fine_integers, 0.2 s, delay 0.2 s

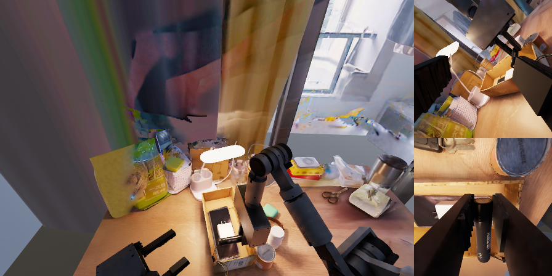R 451 -119 91, 0 0 -100, -98 -17 0, 20. L 374 76 173, 62 -79 5, -45 -40 -79, 72. Base. Camera 123 1 688, 82 -1 -57, 0 -100 0
45111,-11876,9145,-24047,20176,20,2017,37390,7643,17320,-13215,17135,-22646,7174,0,0,0

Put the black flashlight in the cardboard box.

45021,-11828,7576,-24065,20188,50,1019,37392,7639,17325,-13216,17148,-22643,7175,1,-1,-1
